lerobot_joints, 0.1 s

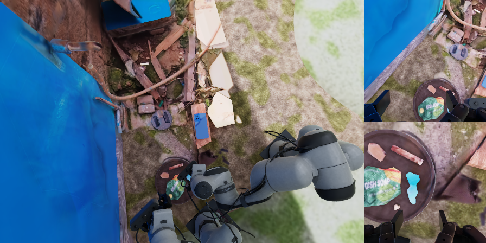R joints 55 13 7 -131 -5 145 63, 252 172 216, 3 0 -100, 4 -100 0, 60. L joints 5 -64 7 -162 1 125 7, 343 363 502, 47 -2 -88, 2 -100 3, 88. Camera 415 130 1429, 10 -9 -99, -67 -74 0
{"right_j1.pos": 55.1, "right_j2.pos": 13.5, "right_j3.pos": 7.3, "right_j4.pos": -130.7, "right_j5.pos": -5.1, "right_j6.pos": 144.9, "right_j7.pos": 63.0, "right_grip.pos": 68, "left_j1.pos": 5.1, "left_j2.pos": -64.3, "left_j3.pos": 6.8, "left_j4.pos": -162.0, "left_j5.pos": 0.9, "left_j6.pos": 125.0, "left_j7.pos": 7.1, "left_grip.pos": 100}

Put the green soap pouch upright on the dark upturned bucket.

{"right_j1.pos": 54.1, "right_j2.pos": 12.4, "right_j3.pos": 8.3, "right_j4.pos": -131.0, "right_j5.pos": -2.8, "right_j6.pos": 143.1, "right_j7.pos": 60.1, "right_grip.pos": 68, "left_j1.pos": 5.1, "left_j2.pos": -64.3, "left_j3.pos": 6.8, "left_j4.pos": -162.0, "left_j5.pos": 0.9, "left_j6.pos": 125.0, "left_j7.pos": 7.1, "left_grip.pos": 100}
